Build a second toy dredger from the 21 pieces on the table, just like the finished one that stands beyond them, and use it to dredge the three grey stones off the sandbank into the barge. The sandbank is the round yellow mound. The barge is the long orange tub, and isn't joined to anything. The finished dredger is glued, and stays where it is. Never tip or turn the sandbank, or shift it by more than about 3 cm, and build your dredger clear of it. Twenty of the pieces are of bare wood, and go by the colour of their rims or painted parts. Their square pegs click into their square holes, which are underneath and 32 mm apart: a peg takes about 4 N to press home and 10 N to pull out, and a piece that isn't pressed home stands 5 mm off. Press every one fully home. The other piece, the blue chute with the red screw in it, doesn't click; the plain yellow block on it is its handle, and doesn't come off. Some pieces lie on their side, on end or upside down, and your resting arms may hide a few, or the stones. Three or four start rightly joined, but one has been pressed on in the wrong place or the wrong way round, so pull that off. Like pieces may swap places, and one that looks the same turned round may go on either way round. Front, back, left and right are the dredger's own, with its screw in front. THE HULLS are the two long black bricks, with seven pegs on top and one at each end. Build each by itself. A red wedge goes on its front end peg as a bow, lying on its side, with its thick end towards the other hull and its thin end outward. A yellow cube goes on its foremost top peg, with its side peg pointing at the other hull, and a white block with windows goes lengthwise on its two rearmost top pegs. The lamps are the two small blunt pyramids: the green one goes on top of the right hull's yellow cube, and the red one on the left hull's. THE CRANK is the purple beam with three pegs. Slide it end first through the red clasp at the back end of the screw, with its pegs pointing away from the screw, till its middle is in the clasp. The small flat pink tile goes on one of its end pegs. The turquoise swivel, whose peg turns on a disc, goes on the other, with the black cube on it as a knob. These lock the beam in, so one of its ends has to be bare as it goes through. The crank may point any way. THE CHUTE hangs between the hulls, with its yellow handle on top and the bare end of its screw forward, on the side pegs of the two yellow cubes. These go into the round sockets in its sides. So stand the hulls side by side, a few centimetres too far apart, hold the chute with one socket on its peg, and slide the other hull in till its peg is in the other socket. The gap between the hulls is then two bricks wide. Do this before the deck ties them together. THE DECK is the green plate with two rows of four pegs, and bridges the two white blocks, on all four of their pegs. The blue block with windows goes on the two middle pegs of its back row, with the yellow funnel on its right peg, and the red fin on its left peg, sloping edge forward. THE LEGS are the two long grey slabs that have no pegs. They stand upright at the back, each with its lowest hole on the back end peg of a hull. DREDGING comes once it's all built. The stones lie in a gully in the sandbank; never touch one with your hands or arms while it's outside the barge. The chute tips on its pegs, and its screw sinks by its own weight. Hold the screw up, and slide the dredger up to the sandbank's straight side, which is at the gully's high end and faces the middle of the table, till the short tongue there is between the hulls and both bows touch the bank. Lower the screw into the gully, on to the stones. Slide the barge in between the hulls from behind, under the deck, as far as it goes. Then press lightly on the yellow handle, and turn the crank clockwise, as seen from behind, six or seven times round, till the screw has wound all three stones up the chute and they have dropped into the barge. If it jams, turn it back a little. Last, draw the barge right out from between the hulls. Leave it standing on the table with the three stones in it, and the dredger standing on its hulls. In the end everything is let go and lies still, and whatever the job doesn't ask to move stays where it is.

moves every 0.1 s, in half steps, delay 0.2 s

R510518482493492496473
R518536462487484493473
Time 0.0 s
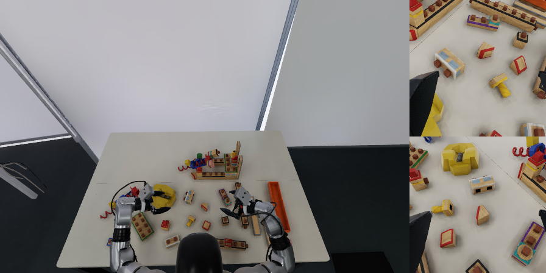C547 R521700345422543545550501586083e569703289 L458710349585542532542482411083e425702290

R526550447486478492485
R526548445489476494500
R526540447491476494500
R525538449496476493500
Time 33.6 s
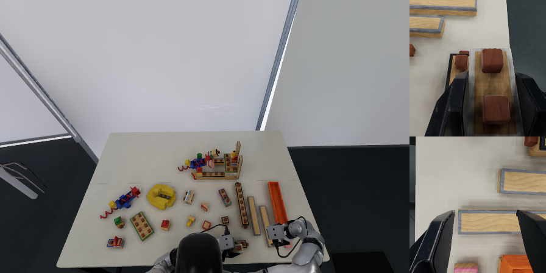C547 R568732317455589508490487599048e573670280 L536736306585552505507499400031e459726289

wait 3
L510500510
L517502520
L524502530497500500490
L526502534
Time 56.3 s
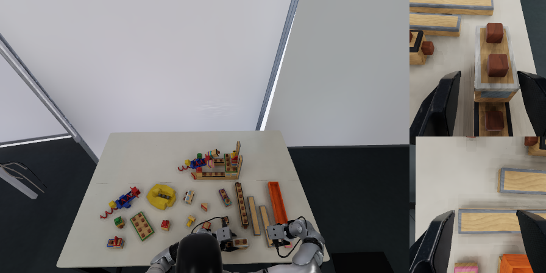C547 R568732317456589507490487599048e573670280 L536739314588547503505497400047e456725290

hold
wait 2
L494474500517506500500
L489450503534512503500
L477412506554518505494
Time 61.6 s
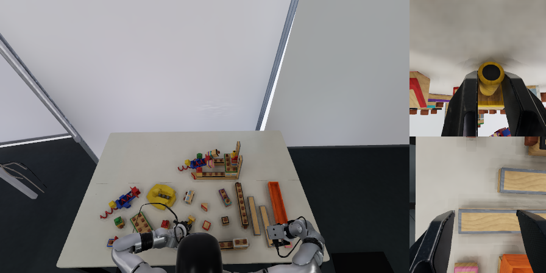C547 R568732317456589507490487599048e573670280 L481753337532575558412499548018e427697296

L501500499499500499490
L501476499
L500452500
L501448501499476490490
L500458506494450480490
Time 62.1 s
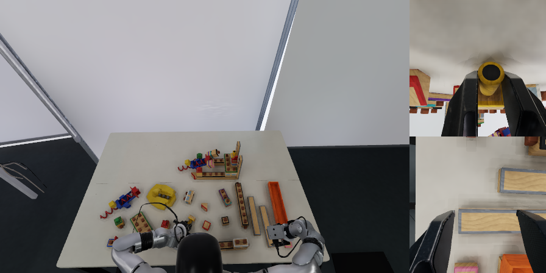C547 R568732317456589507490487599048e573670280 L481752337532575558412500548018e427696296

L496466510490430470490
L490466516490422468490
L483468517488418463490
L479466519487418462490
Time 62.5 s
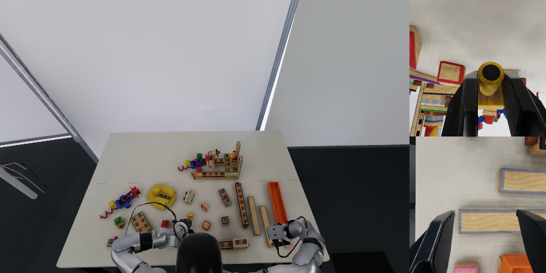C547 R568732317456589507490487599048e573670280 L480745338521574563403510521018e427697296

L470466519484420459490
L466468517483422458490
L458470514481426453490
L455468515480428449490
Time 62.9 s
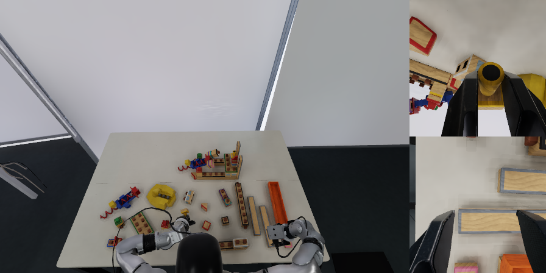C547 R568732317456589507490487599048e573670280 L477740341506577563409530472018e429702296

L444466512477434444490
L436464510477438438490
L428464508478444434490e457470452
L428460508481448431490e459470445
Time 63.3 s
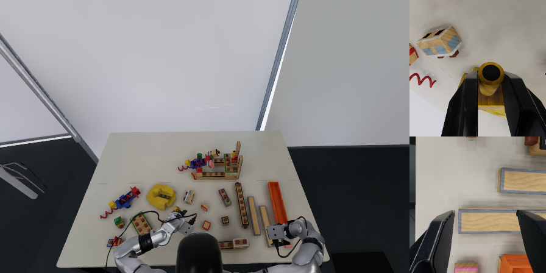C547 R568732317456589507490487599048e573670280 L468736343504584553441546433018e427702292

L424460501484452431490
L425460496485456429490
L418452492492456431490
L412448489498456431490
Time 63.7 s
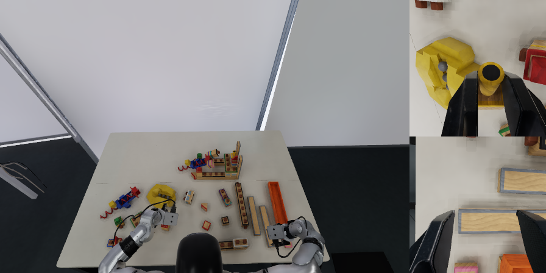C547 R568732317456589507490487599048e573670280 L453733342521587544487547413018e420699282

L404446478502452432490
L397442471507448433490
L391442454511444438490
L386444444514438443490
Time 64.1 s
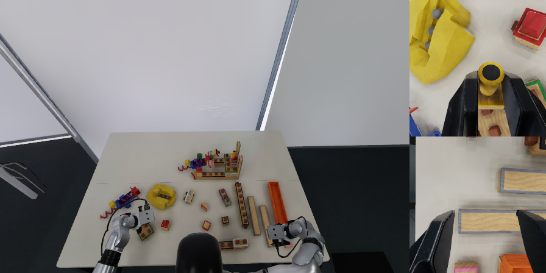C547 R568732317456589507490487599048e573670280 L436729337540578548533536413018e417699268

L385450429515434453490
L386456422512432459490
L389472413512430465490
L393486409510428467490
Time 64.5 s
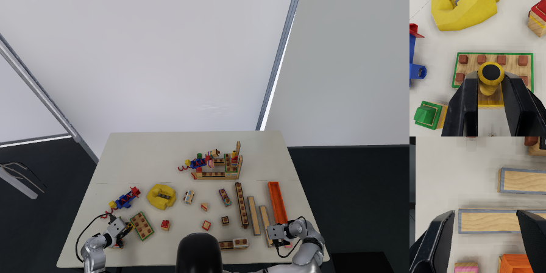C547 R568732317456589507490487599048e573670280 L416724325541562567574521436018e420703253

L409508416508430474490
L422522426507434479490
L449538449504450484490
L469544469501464490490
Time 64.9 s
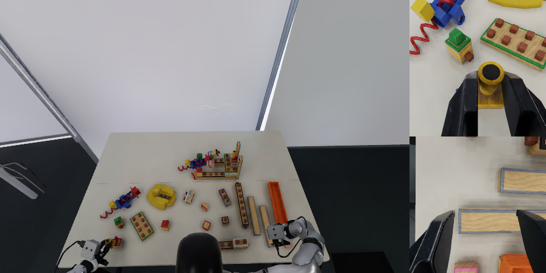C547 R568732317456589507490487599048e573670280 L398725310518552584597505476018e426707243

L484528485500482497490
L494514492497494500490
L499502496
hold
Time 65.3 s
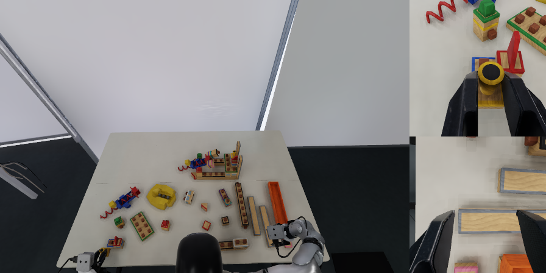C547 R568732317456589507490487599048e573670280 L393732305504549587600498497018e431712240

hold
L500498497
hold
hold
hold
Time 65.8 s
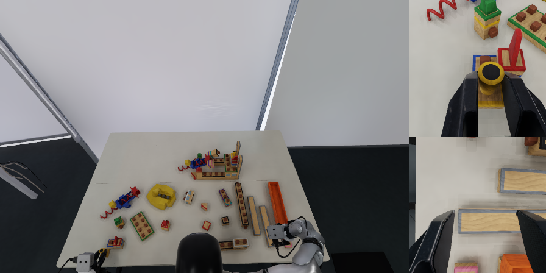C547 R568732317456589507490487599048e573670280 L393732304504550587600498497018e431712240

hold
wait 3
L500500514
L502500530500500503490
L503502542
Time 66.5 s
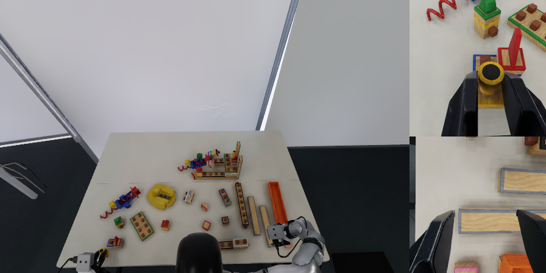C547 R568732317456589507490487599048e573670280 L393732305504550586600499497018e431711240

L503504545
L502504544
L502506541497498500490
L500514525
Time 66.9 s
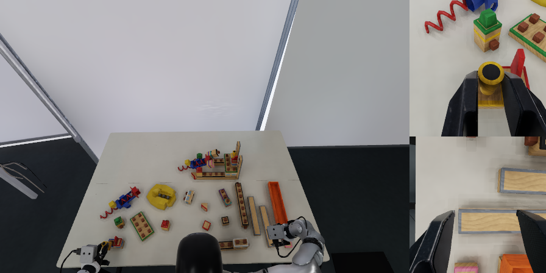C547 R568732317456589507490487599048e573670280 L393731312503550587600501496018e429712243

L500522511
L499524501
L499524499
L499518493497498497490
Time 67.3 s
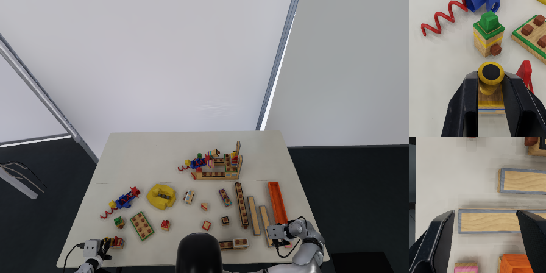C547 R568732317456589507490487599048e573670280 L393733315502552586600501496018e428713246

L498520487496496496490
L499516493497496494490
L496516496497496494490
L497516500496496493490
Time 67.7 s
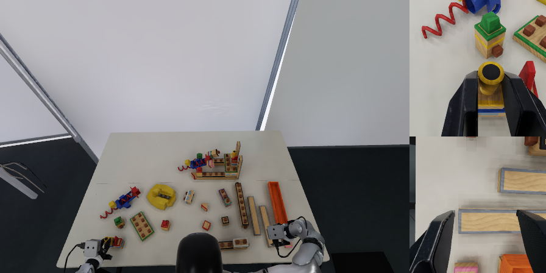C547 R568732317456589507490487599048e573670280 L393734316502550587600503496018e428713247

L499516501494496494490
L504516501494498494490
L508516500496498496490
L511516494496498496490
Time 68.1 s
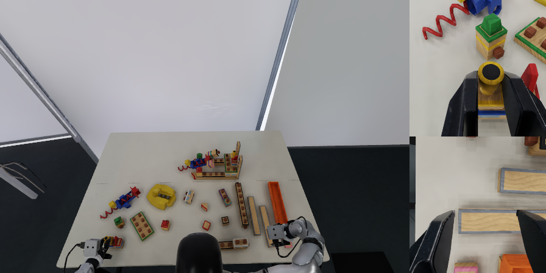C547 R568732317456589507490487599048e573670280 L392734317502549587600502496018e428714247

L513516493496498496490
L510516487494498494490
L504516484496498493490
L498516484496496493490
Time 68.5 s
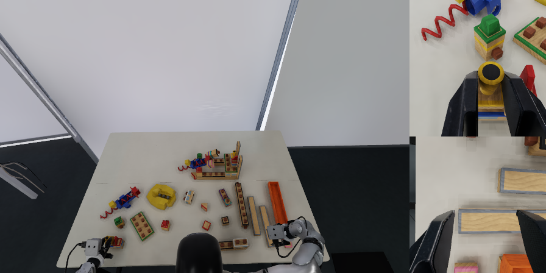C547 R568732317456589507490487599048e573670280 L393734317501550587600503496018e428714247

L493516487496496493490
L494520492496496493490
L499516501
L501532496494496494490
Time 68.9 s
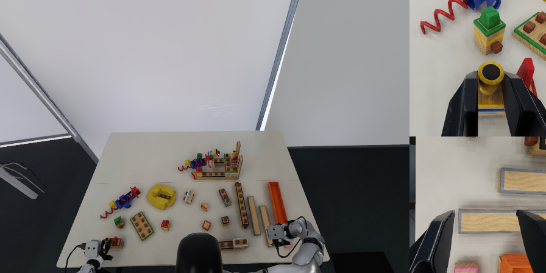C547 R568732317456589507490487599048e573670280 L393735316502551586600502497018e429714246

L501554484487494490490
L503562477483492483490
L503570472476492476490
L507564473476492487490
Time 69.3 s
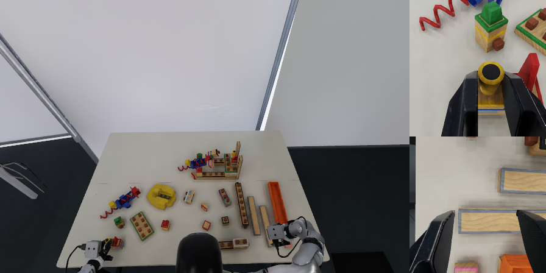C547 R568732317456589507490487599048e573670280 L393737316502551586600501497018e429714247

L510564470477490497490
L507560467487488493490
L507558465494490483490
L505532480497494483490
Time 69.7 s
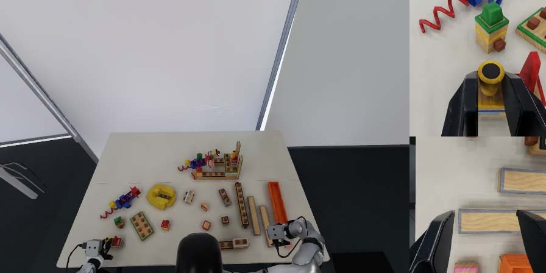C547 R568732317456589507490487599048e573670280 L393737316501551586600505496018e429714247

L504506499494498489490
L506508497490498490490
L506514494491498492490
L506516494496498493490
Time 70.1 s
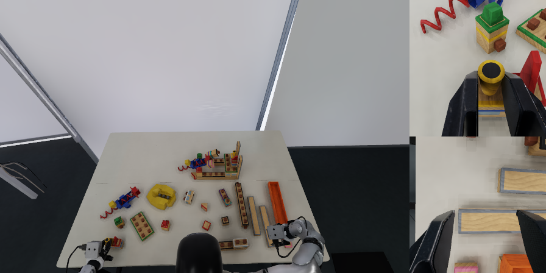C547 R568732317456589507490487599048e573670280 L393737316501549587600503496017e429715247

L504516493496496493490
L504516493496496493490
L504516493496498493490
L504516493496498493490
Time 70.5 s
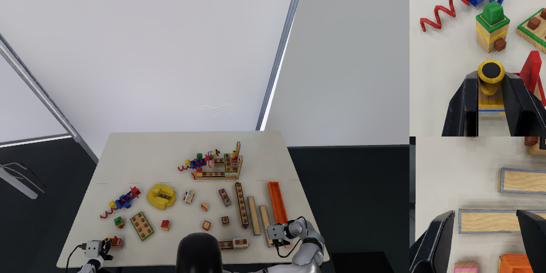C547 R568732317456589507490487599048e573670280 L392737316501551586600503497017e429714247

L504514493496498493490
L503512494497498494490
L503512494497498494490
L503512494496498496490
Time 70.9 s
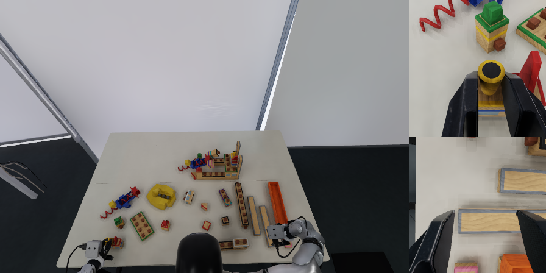C547 R568732317456589507490487599048e573670280 L393737316501551586600502497017e429715247

L503512494496498496490
L503512494496498496490
L503512494497498494490
L503512494497498494490
L503512494496498496490
L503512494
L503512494
L501506499499500496490
L501500504501500496490
L501500504501500496517
L500500503500500497517
L500496503503502500511
L499486507506502506500
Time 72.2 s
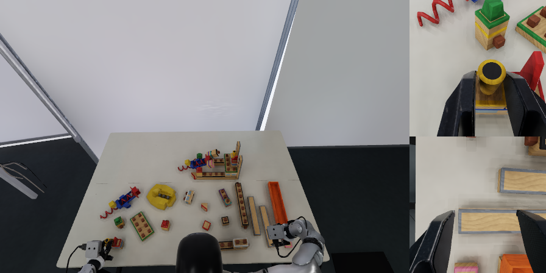C547 R568732317456589507490487599048e573670280 L393739315502552585600498498026e429715247

L497484509506502506500
L499484510506502506500
L499478493504502504500
L497470475504502504500
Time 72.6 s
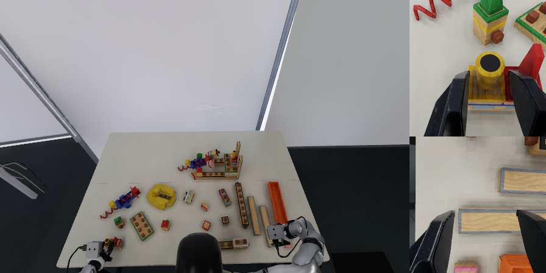C547 R568732317456589507490487599048e573670280 L393739315503553585600497498032e429715247

L498468465
L498466465
L500476477
L500486492
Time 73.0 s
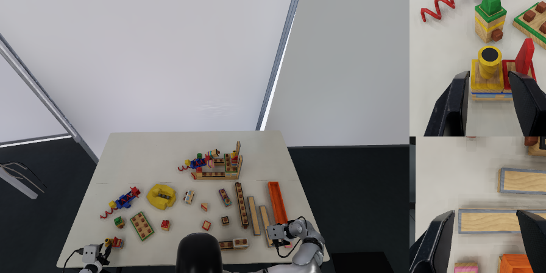C547 R568732317456589507490487599048e573670280 L393736311503552585600500497032e430713244

L500494500
hold
hold
R497506506509514506508
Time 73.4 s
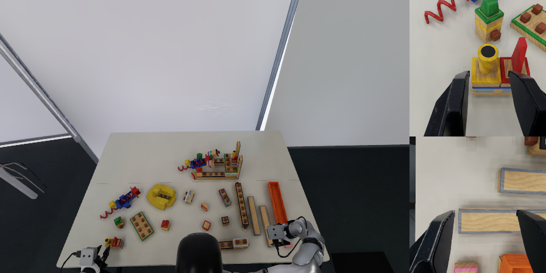C547 R568732317456589507490487599048e573671279 L393734309503551586600500497032e430712242

R494512511516528510508
R487522518520538517505
R482530524519540518500
R476526533519536521500
R473522538517534525500
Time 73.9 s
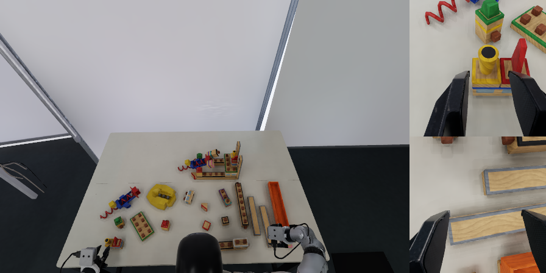C547 R568734320452584526509476597055e575674273 L393733309503551586600500497032e430712242

R465510547512520531500e474512581
R456516541502506533500e460512612
R469526506479494519500e447478625
R468530505472492517500e450496602
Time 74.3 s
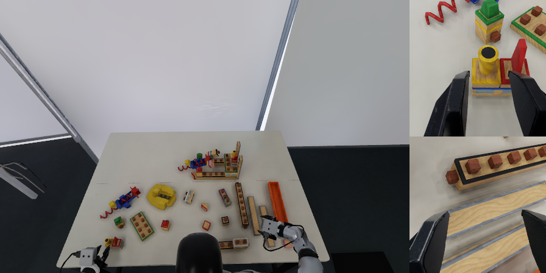C547 R559732333442567547528461588056e576680274 L393733309503551586600500497032e430712242

R449530503466478506500e453498582
R443538498459472493500e462514550
R439542485460476475500e473520516
R462524490477488478500e483518492
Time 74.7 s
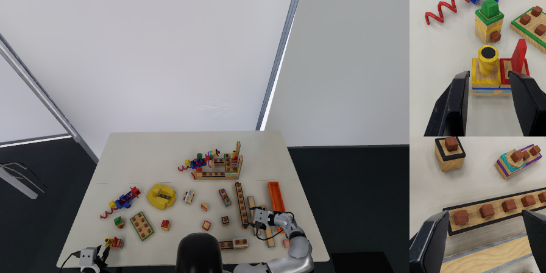C547 R548732339431564534519471594056e573679287 L393733309503551586600500497032e430712242

R465482516503488489500e479504496
R490484513507496496500e479504496
R496490504e479504496
R497492503e479504496
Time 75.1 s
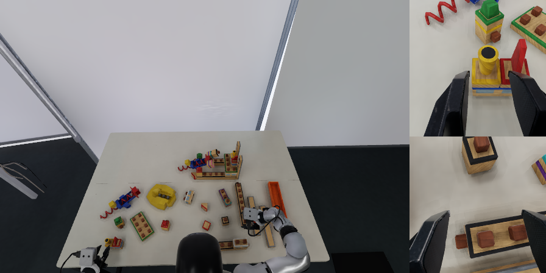C547 R542737337436575518509484598056e573681289 L393733309503551586600500497032e430712242

R499492504e479504496
R499494504e477506497
R497494503e477506497
Re477506497
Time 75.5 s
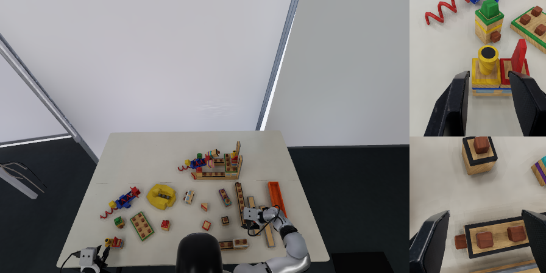C547 R541736337436575518508483598056e573680289 L393733309503551586600500497032e430712242

Re477506497
Re479508499
Re479508499
Re479508499
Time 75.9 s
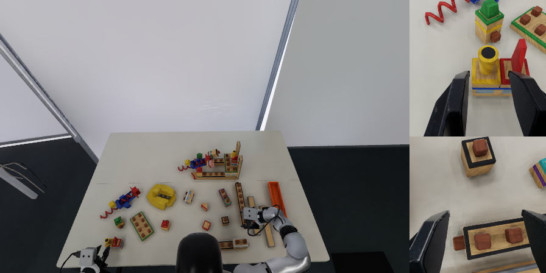C547 R541736338436575519508482598056e573680289 L393733309503551586600500497032e430712242

Re479508499
R501504499e479508499
R477512503493488490500
R453520510489474480500
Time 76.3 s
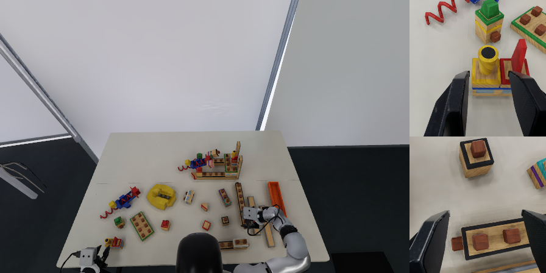C547 R541735338436574519508482598056e573681289 L393733309503551586600500497032e430712242

R441518515481466470500
R446514515476466468500
R462516510479478473500
R472522503480486480500
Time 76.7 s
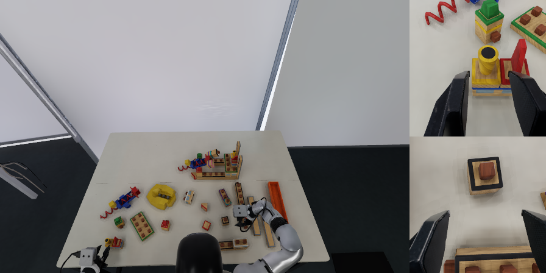C547 R531738340443582503490490599056e569682296 L393733309503551586600500497032e430712242

R487516499489494489500
R496506501496498493500
hold
hold
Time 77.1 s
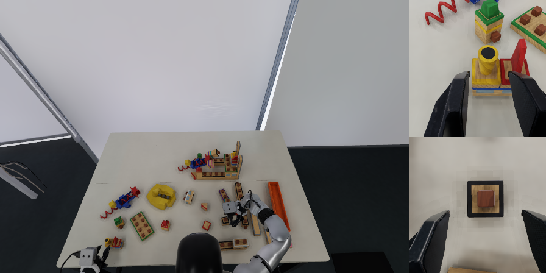C547 R526741340451587489481501598056e563684304 L393733309503551586600500497032e430712242

hold
R497498503
hold
hold
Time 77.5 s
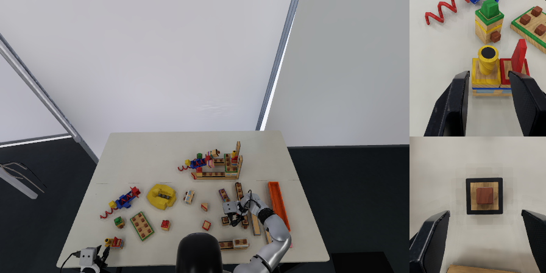C547 R526741341452587489481501598056e563684304 L393733309503551586600500497032e430712242

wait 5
R493518499
R487536496
R483544494
R486542494
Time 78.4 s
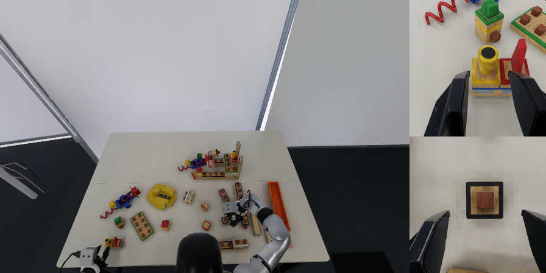C547 R525742340452587489480502598056e562685304 L393733309503551586600500497032e430712242

R489534497
R491528497
R496516499
R501508499
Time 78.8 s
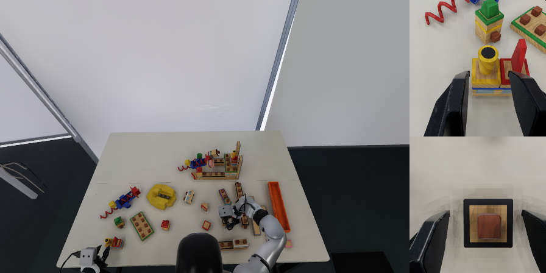C547 R521749339452587489480501598056e560688306 L393733309503551586600500497032e430712242

R504506499500502500463
R503504497499500501463
R503504497499500501477
R503504497500500500489
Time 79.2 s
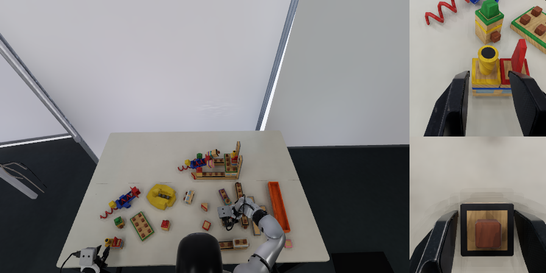C547 R521750340452587489480501598037e560689306 L393733309503551586600500497032e430712242

R501504499499502499489
R503504497499502499489
R504482499
R501458499
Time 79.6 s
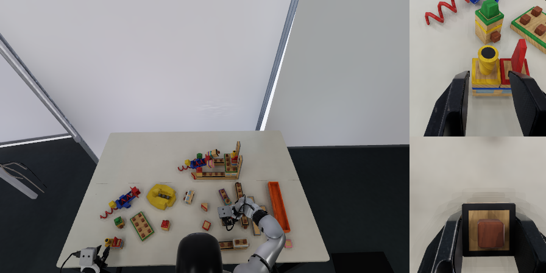C547 R521750340452587489479501598031e560688306 L393733309503551586600500497032e430712242

R503448520514502486490
R500448540527504473490
R503466551531516463490
R507484552528526460490
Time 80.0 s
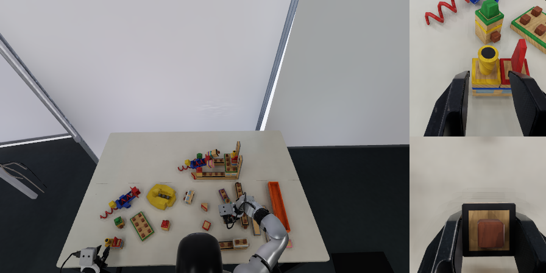C547 R523745340455589491482500598031e561685305 L393733309503551586600500497032e430712242

R503492545522536466490
R500490540520542472490
R500486534517552480490
R497480531517560486490
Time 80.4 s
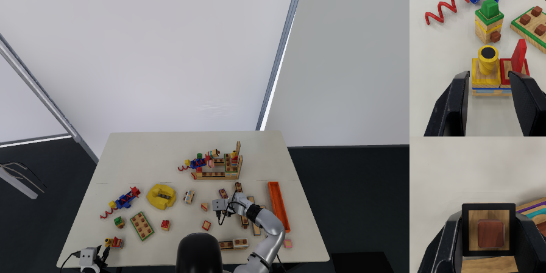C547 R522741350479597514495485599031e557680309 L393733309503551586600500497032e430712242

R499474530514568497490
R504468530511576506490
R512468528510578521490e494534503
R513468524509576531490e507538496
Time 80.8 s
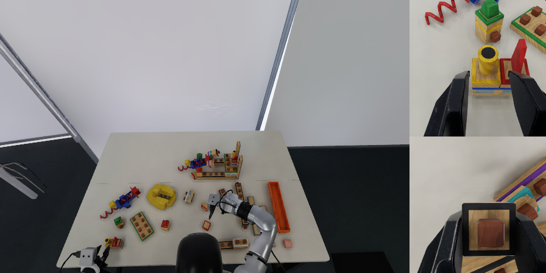C547 R522740354493596526523477594031e552680312 L393733309503551586600500497032e430712242

R514468525512572540490
R509462528512568545490
R507474524512558545490
R506480523512552542490
